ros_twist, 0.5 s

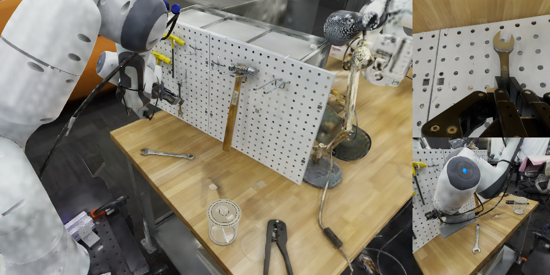R 547 424 129, 74 1 -67, -2 100 0, 11. Camera 114 -449 756, 41 65 -64, 84 -54 0

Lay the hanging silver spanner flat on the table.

twist: {linear: {x: -0.009, y: -0.003, z: 0.018}, angular: {x: -0.01, y: 0.01, z: 0.01}}
gripper: {position: 0.000}
